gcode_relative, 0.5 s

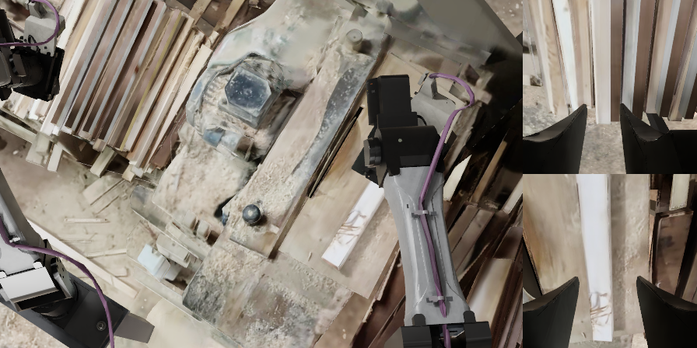R 427 -53 424, 38 -10 -92, -6 -99 8, 55. L 316 603 247, 49 11 -86, 18 -98 -3, 32. Camera 73 -29 1392, 25 15 -96, 52 -86 0

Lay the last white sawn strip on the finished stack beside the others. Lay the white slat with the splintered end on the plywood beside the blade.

T1 G91 G1 X-25.7 Y-20.4 Z34.2 A1.9 B-3.8 C-1.1 S55.9
T2 G91 G1 X-2.4 Y0.7 Z46.0 A0.5 B-0.6 C0.1 S32.2
